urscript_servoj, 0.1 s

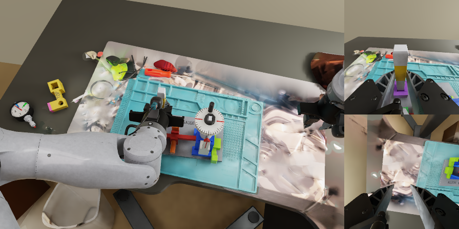R joints 44 -62 -77 -92 -20 -47 14, 437 -269 169, 2 0 -100, -6 100 0, 36. L joints 24 -39 14 -120 -88 -12 70, 471 131 123, 87 2 -49, 3 -100 0, 20. Camera 83 40 790, 47 7 -88, 16 -99 0
servoj([0.7678, -1.0857, -1.3391, -1.6058, -0.3437, -0.8218, 0.2517]) # right
rq_move(142) # right
servoj([0.4197, -0.6831, 0.2528, -2.0927, -1.5395, -0.2023, 1.2231]) # left
rq_move(193) # left

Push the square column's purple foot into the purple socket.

rq_move(139) # right
servoj([0.4396, -0.6983, 0.2686, -2.0707, -1.5305, -0.2162, 1.2300]) # left
rq_move(255) # left
